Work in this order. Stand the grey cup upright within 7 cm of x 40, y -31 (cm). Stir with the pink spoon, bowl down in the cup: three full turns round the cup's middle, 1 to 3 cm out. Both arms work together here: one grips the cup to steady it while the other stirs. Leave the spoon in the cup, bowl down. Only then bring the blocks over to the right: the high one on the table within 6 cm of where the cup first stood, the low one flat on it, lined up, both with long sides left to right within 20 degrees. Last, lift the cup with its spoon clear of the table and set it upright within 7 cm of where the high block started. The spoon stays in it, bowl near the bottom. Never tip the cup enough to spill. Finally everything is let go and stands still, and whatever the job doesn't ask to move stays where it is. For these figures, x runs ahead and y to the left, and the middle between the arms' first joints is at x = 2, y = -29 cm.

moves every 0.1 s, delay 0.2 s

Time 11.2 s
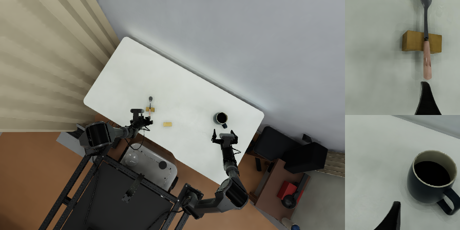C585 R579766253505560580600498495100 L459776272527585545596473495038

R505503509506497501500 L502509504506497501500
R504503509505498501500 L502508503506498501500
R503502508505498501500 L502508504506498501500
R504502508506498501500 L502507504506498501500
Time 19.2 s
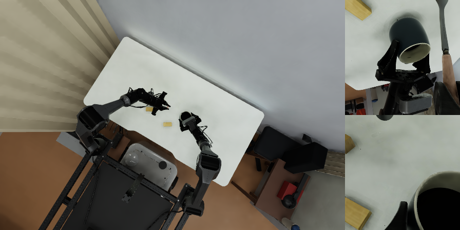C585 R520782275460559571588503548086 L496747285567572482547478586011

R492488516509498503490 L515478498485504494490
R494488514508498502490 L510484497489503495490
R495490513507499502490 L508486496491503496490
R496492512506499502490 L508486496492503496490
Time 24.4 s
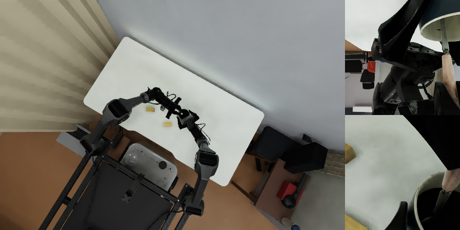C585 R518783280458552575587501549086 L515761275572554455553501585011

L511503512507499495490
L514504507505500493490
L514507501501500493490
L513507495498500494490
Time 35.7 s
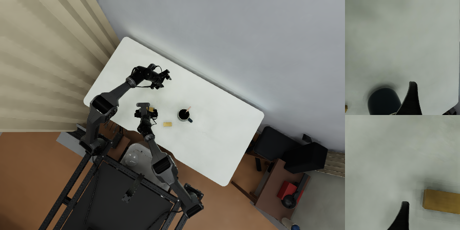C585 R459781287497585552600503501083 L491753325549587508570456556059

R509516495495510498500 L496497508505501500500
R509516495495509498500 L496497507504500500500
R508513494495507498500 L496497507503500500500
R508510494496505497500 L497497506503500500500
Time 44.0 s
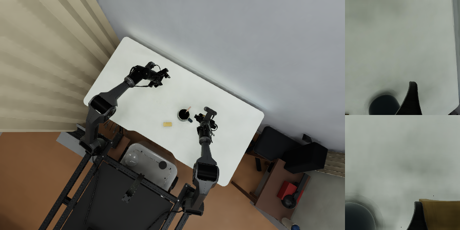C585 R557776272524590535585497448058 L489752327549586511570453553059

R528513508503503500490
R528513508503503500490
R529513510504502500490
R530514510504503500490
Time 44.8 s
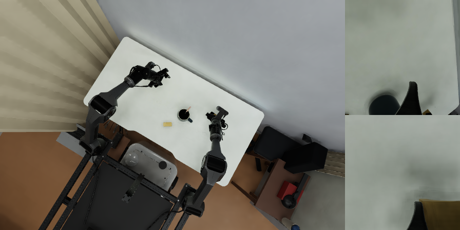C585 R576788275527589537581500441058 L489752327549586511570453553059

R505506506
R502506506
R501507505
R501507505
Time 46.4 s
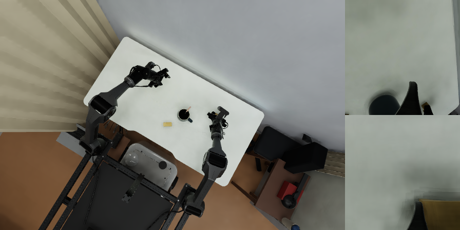C585 R579794277528588539580500441058 L489752327549586511570453553059

hold
R500502499
hold
hold
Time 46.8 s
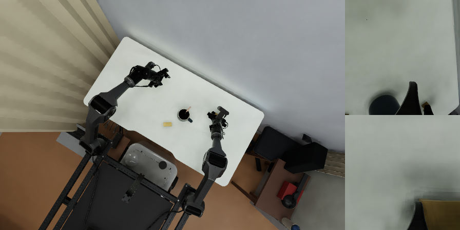C585 R579794277528587539581501441058 L489752327549586511570453553059

R500501499500501501528
R500501499500501501528
R500500500500500500518
R501496502
R501495502
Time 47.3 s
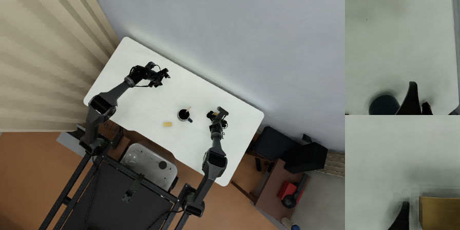C585 R579796276528588538580501440084 L489752327549586511570453553059

R501495502
R501496502
R499481500
R497467498
R481457494503496502500
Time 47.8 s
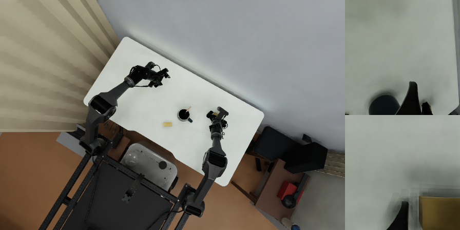C585 R579795276528588539581501441084 L489752327549586511570453553059

R465456488504494505500
R449461486506492507500
R440464488509490507500
R442473490509490506500
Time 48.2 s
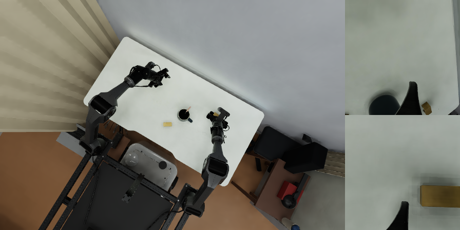C585 R569778272521586545583508445084 L489752327549586511570453553059

R448481491507491504500
R453487492506492503500
R467492494504494502500
R467495494504494501500
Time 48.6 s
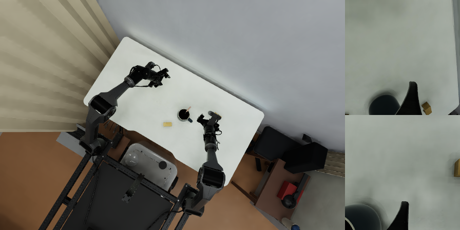C585 R554772270512584553588516454084 L489752327549586511570453553059

R463497492504493501500
R457497490504492501500
R466498494503494501500
R466498494503493500500
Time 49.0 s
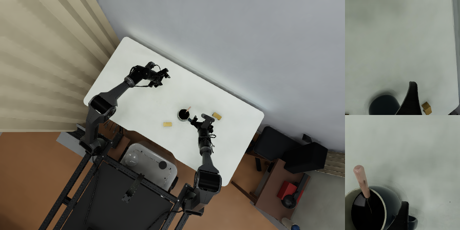C585 R543770267507582557590519461084 L489752327549586511570453553059

R463499492503492500500
R458500490503491499500
R467500493503493499500
R467502493503493499500
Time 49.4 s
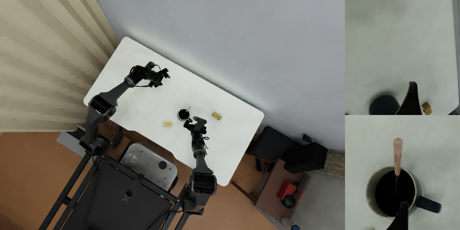C585 R529770265502580560593520471084 L489752327549586511570453553059

R464504492503493498500
R459505490504491497500
R468504492503493498500
R469509491502493497500
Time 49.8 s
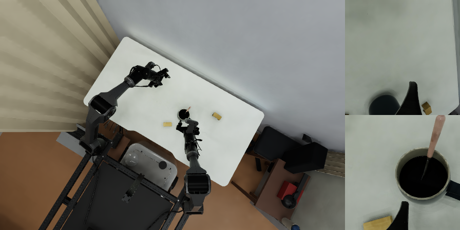C585 R518770263498577564596520480084 L489752327549586511570453553059

R467514490501492496500
R462518488501491495500
R471515489501493496500
R473517489501493495500
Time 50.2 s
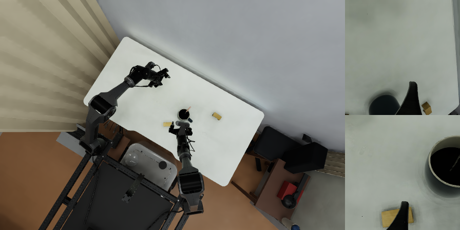C585 R508772262495575565598517488084 L489752327549586511570453553059

R473520490501493494500
R474521490501494494500
R476520492502494494500
R480517496502495494500
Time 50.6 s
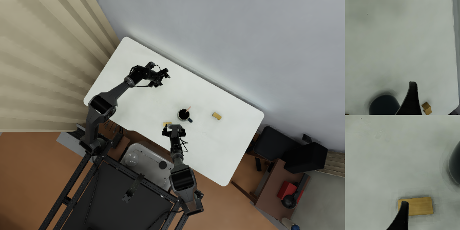C585 R498778258493575566599511498084 L489752327549586511570453553059

R484514499503496495500
R490509500502498496500
R494509501502499497500
R497510502502499497500
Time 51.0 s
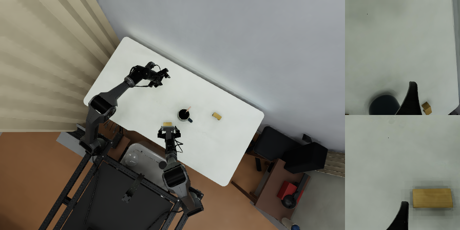C585 R493782257494574567600506502084 L489752327549586511570453553059

R497512502502500497500
R498511502501500497500
R498510503501500497500
R498510503501500497500
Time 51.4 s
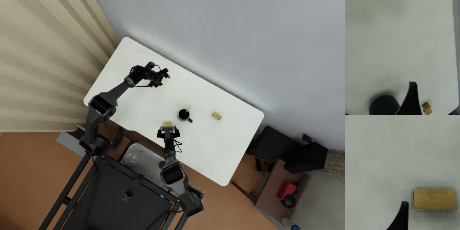C585 R493785258496573568600504502084 L489752327549586511570453553059

R498509502502500497500
R499507501
R499504500
R499503500
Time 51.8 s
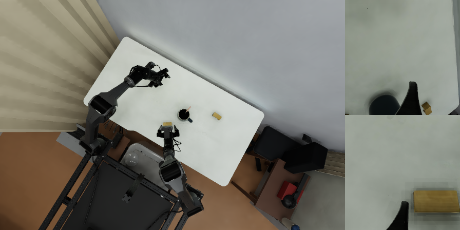C585 R493787259497572569600502502084 L489752327549586511570453553059

R499502500
R499503500
R499503500
R499502500
hold
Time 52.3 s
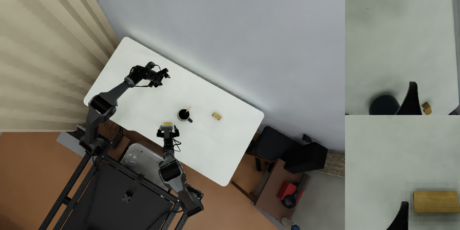C585 R493787259498572569600501502084 L489752327549586511570453553059

hold
hold
R499507504
R498512507
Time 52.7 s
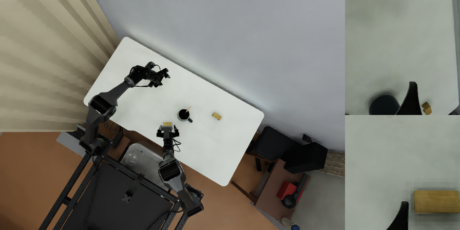C585 R493788259498572569600501502084 L489752327549586511570453553059

R498512508499499500500
R498511507
R499509505
R500510504
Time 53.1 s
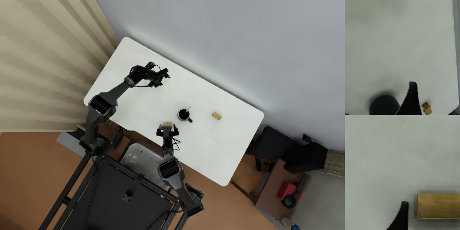C585 R491791262498572570600501502084 L489752327549586511570453553059

R501509503
R501509503
R501509503
R501509503
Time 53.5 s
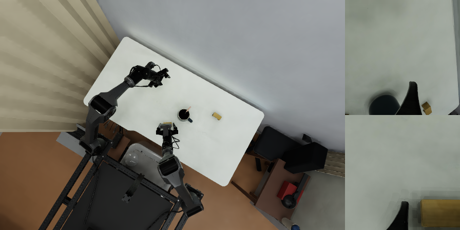C585 R491793263498571570600501502084 L489752327549586511570453553059

R502506501
R502504500
R502503499
R502503498
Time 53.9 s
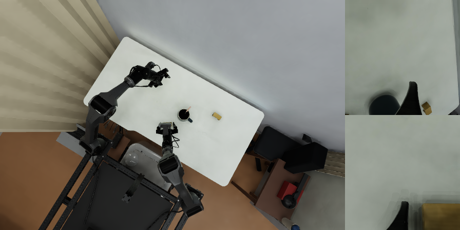C585 R491795264498571570600501502084 L489752327549586511570453553059

R501503498
R501503498
R501502498
hold
hold
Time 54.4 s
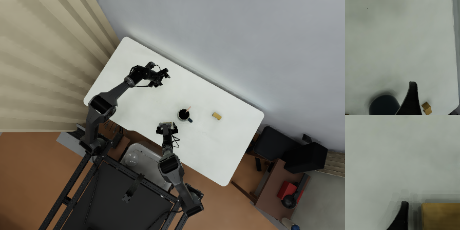C585 R491796264497572569600501503084 L489752327549586511570453553059

hold
hold
R500500500500500500460
R500500500500500500460
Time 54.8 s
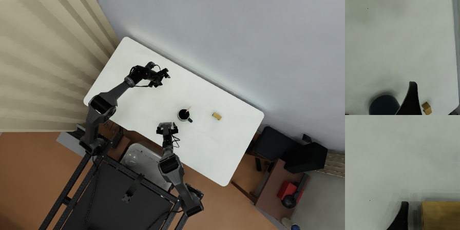C585 R491796264497573569600501503084 L489752327549586511570453553059

R501500500500500500475
R500500500500500500487
R500500500500500500487
R500500500500500500487
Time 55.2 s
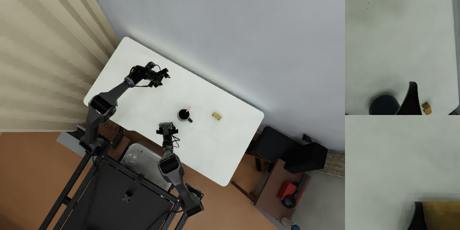C585 R491796264497573569600501503058 L489752327549586511570453553059

R502486499
R504471498
R516468492498503499490
R528472487497505498490
R537479483495507497490
R529486486496506498490
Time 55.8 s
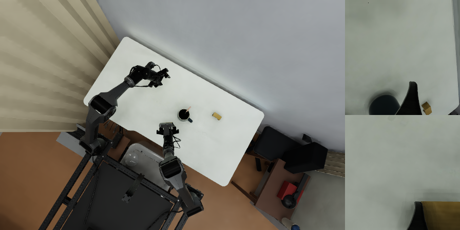C585 R495787262499573568600500502058 L489752327549586511570453553059

R529487488497507498490
R533487488497508499490
R540485486497509499490
R531489489498507499490
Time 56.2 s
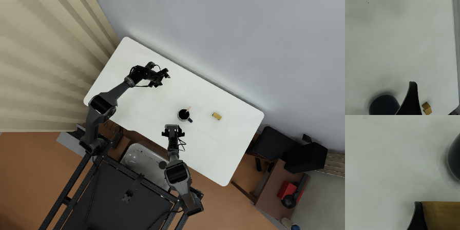C585 R505783258505576564600497495058 L489752327549586511570453553059

R531491492498508499490
R535491494498509499490
R542491495498511500490
R533493496498509500490
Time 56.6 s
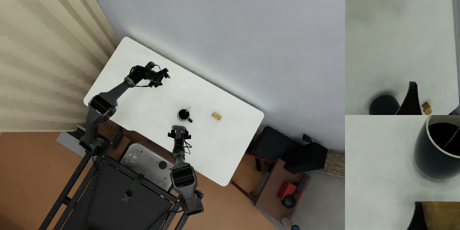C585 R518779256513578561599496485058 L489752327549586511570453553059

R533495498499509500490
R536496499499510500490
R543495501499512500490
R533495502500510500490
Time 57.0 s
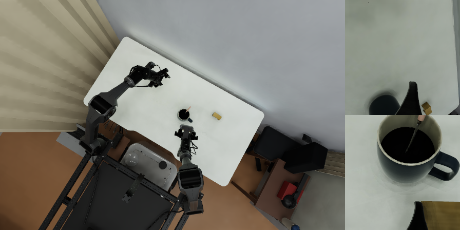C585 R528778255518579559597495476058 L489752327549586511570453553059

R532495506501510500490
R535495509502510500490
R541496511502511500490
R532498508501509501490
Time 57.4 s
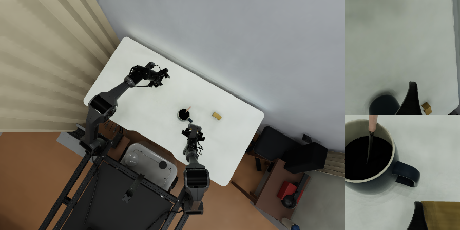C585 R540777256525579556594495465058 L489752327549586511570453553059

R531501508501508501490
R534502510501509501490
R540503513502510500490
R531502511501507500490
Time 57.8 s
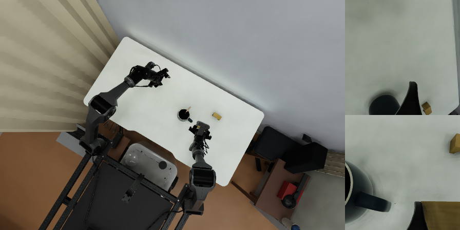C585 R552777259530578555590496456058 L489752327549586511570453553059

R529503513502507500490
R530504518503506500490
R535504522503507500490
R527503516503505500490
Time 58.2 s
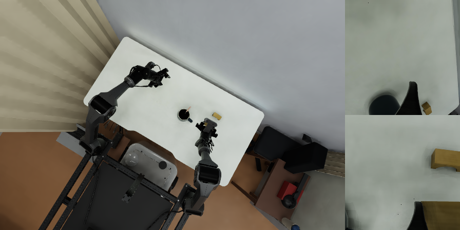C585 R564779265535577554585497448058 L489752327549586511570453553059

R525504518503505500490
R524506522503504500490
R524505524504504500490
R522507520503503500490
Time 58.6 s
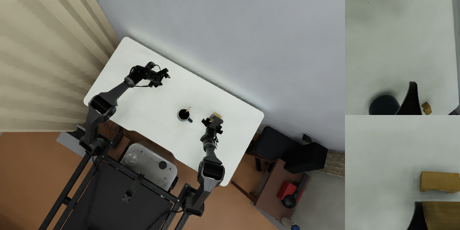C585 R573780272538575555583499444058 L489752327549586511570453553059

R518508516503503500490
R514509513502502500490
R508505508
R504506505
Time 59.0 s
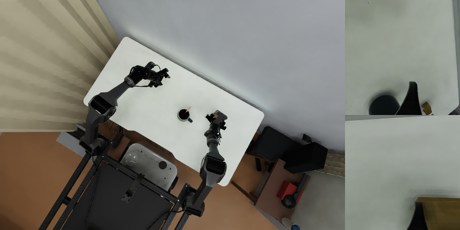C585 R579783276540573556581500442058 L489752327549586511570453553059

R502507503
R502508503
R502507503
R502506503
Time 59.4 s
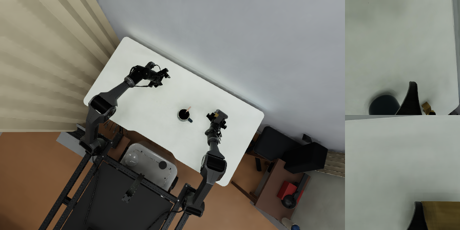C585 R579787277539574555581500442058 L489752327549586511570453553059

R502506503
R503505503
R503501504503501499490
R503500503
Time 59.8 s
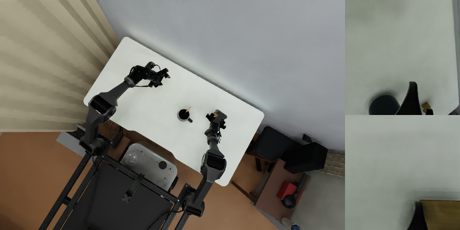C585 R579789277539574555581500442058 L489752327549586511570453553059

R502499502
R502499501
R502499501
R502500501
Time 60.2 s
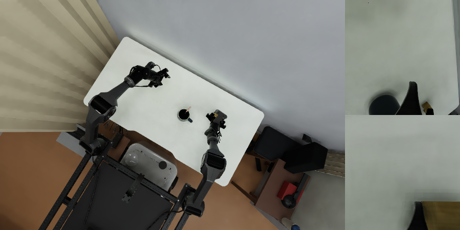C585 R579789277539573556581501442058 L489752327549586511570453553059

R502500501
hold
hold
hold
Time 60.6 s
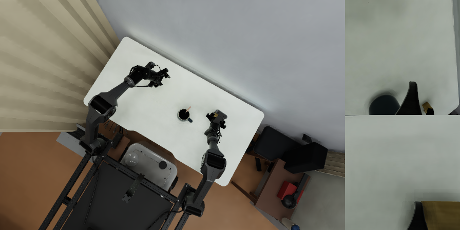C585 R580789278540572556581501442058 L489752327549586511570453553059

hold
R500500500500500500528
R500500500500500500528
R500499500500500500518
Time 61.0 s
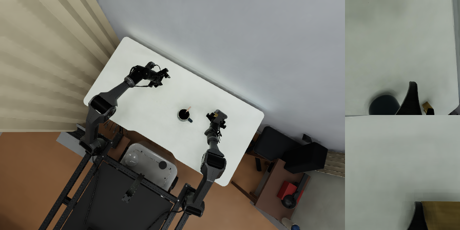C585 R580789278540572556581501441074 L489752327549586511570453553059

hold
hold
hold
hold
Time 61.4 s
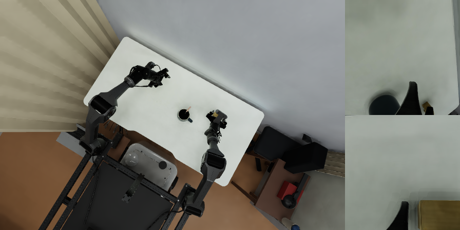C585 R580789278540572556581501441084 L489752327549586511570453553059

R497486497
R495474494499499500500
R483469492499492499500
R471471491498486498500
R462480491498480498516
R458485492498478498516
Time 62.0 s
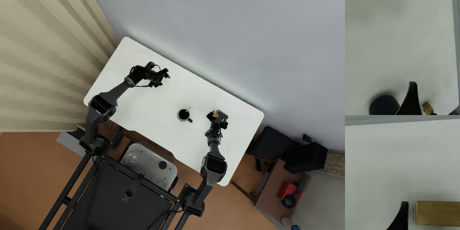C585 R578780276538571559584499446084 L489752327549586511570453553059

R456486493499477498507
R457485494500477498500
R458486494501477499500
R458487494501476500500
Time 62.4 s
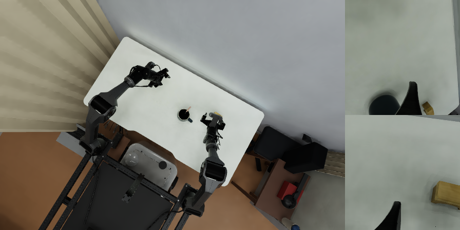C585 R563775273522572566596497471099 L489752327549586511570453553059

R457489494500476501500
R456491493499476501500
R456493492499476501500
R455495492498476502500
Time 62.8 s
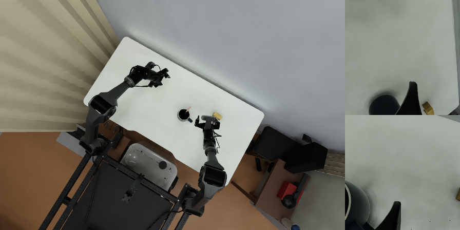C585 R551771272504572569600497497099 L489752327549586511570453553059

R455498492498476502500
R458499491497477501500
R469499493498484501500
R474499493498486501500
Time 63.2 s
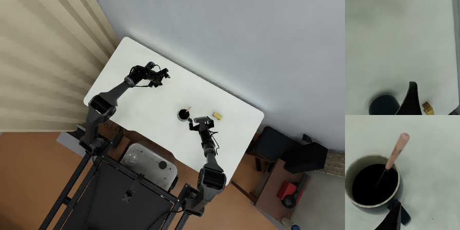C585 R538770270485573566597499523099 L489752327549586511570453553059

R476499495498488501500
R477498496499488501500
R484497498500491500500
R486496500500492500500
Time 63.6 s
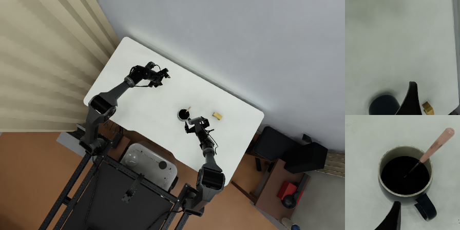C585 R533771268477575562594500534099 L489752327549586511570453553059

R487496501500493500500
R486496500500493500500
R487497500500494500500
R487497500500494499500
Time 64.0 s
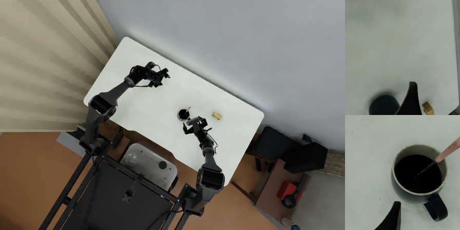C585 R529771267472576559591501542099 L489752327549586511570453553059

R488496501500493499500
R489496501500494500500
R492496501501496500500
R494497501
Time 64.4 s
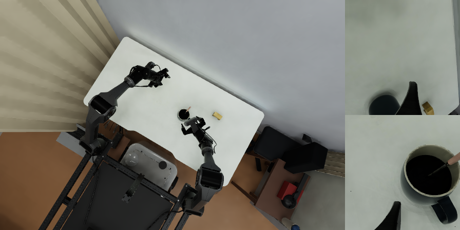C585 R526771267469576557588500547099 L489752327549586511570453553059

R496497501
R496497501
R496497501
R496498501
